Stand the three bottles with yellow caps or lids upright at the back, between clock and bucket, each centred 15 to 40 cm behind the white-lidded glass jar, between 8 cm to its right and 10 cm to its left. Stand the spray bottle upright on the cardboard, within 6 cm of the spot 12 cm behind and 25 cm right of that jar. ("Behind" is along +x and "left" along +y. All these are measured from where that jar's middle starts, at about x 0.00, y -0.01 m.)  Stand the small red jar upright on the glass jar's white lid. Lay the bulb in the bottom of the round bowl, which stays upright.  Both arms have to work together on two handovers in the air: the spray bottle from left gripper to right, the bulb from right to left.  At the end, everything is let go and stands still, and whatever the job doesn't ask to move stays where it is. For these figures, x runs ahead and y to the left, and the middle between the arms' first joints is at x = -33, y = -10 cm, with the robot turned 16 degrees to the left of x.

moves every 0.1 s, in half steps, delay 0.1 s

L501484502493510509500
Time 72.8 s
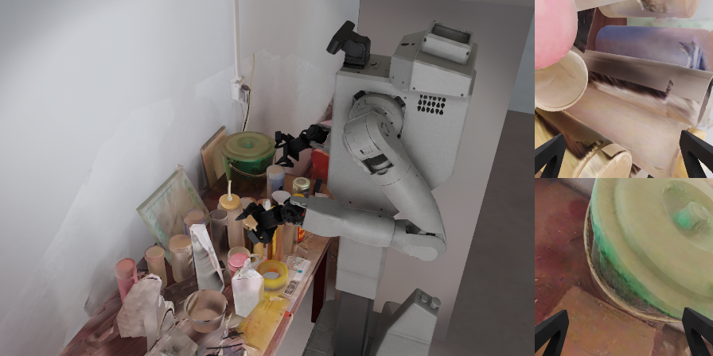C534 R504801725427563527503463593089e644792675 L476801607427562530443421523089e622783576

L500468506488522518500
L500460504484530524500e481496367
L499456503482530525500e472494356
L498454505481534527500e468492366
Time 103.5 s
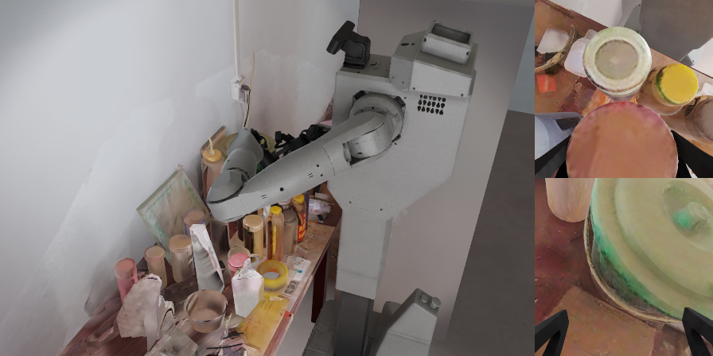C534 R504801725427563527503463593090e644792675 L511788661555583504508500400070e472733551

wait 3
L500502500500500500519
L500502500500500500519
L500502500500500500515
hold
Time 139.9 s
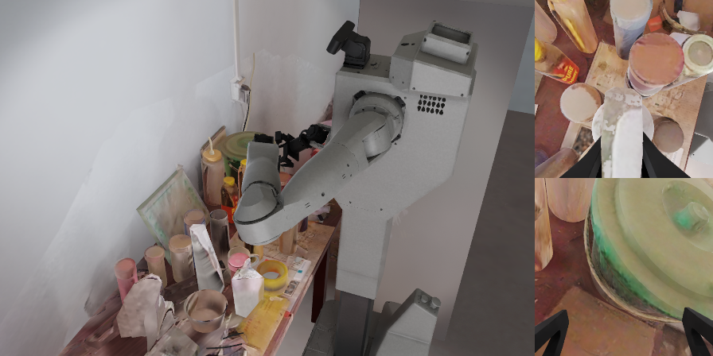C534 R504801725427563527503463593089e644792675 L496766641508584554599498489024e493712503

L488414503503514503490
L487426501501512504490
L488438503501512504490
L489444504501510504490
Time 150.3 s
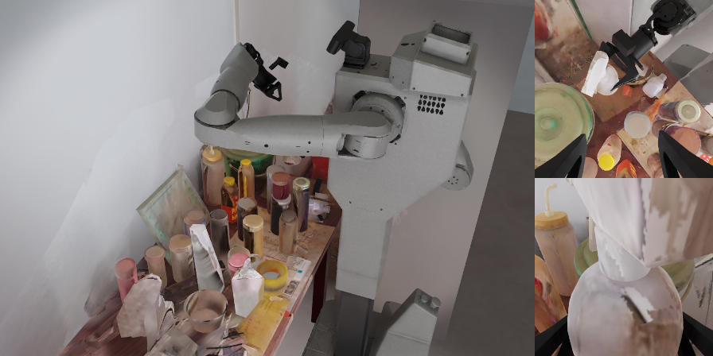C534 R521789726410523538539500592071e665778653 L505722700549583525546500411056e460689580

R504568533500514500490e495508515
R502568527500510500490e500508526
R503570523501506497490
R499572513
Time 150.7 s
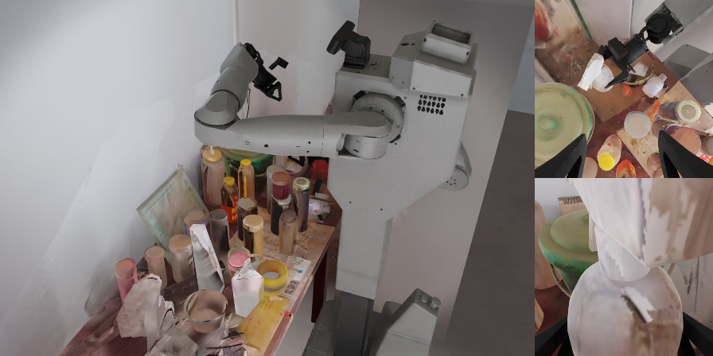C534 R522801732413522545546500589071e664779654 L505722700549583525546500411056e460689580

R499572509
R499544503e503504523
R498540501e506504526
R498538501
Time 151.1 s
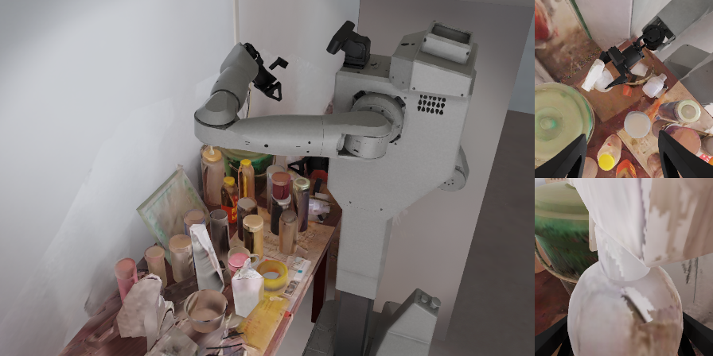C534 R522813732414522546547501588071e662781656 L505722700549583525546500411056e460689580

R501544502
R500538500
R498526501 Le501488497
R497522503e500504515 Le501488497
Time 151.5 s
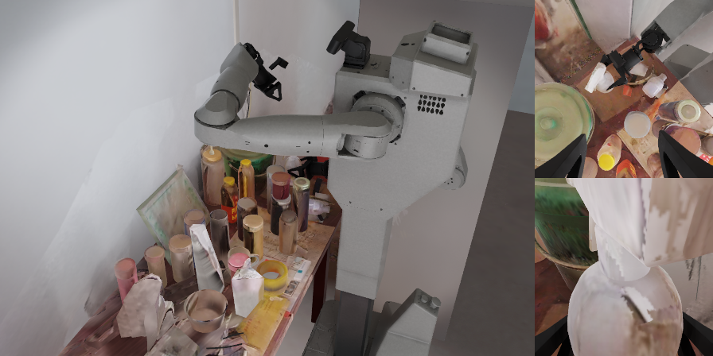C534 R522820733414523546547500588071e662781658 L505722700550583525546499411056e460689580

R498520501e500502517
R498514501
R499512503
R499514503
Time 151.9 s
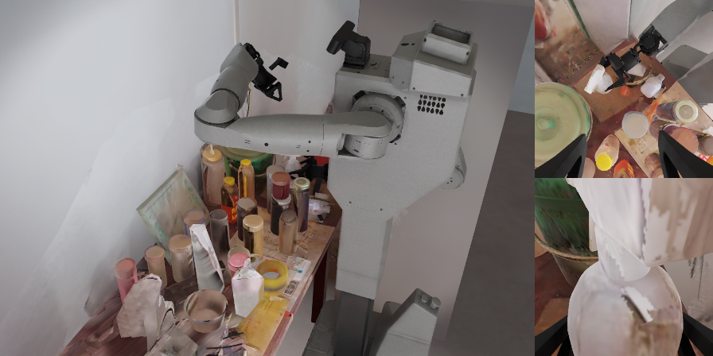C534 R522823733414523546547500588071e662782660 L505722700550583525546499411056e460688580

R501516502
R501514502
R498508501
R500508500
